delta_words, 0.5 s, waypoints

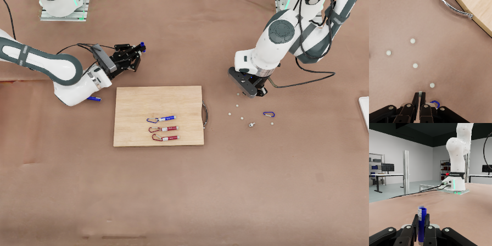R -161 943 619, 78 0 63, 63 0 -78, 13. L 241 985 455, -8 100 -3, -64 -2 77, 7. Camera 1030, 0 95 32, 100 0 0

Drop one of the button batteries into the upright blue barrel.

R tipaway 0 close 13 L left 178 up 80 away 82 tipaway 1 cw 1 tipright 3 close 7
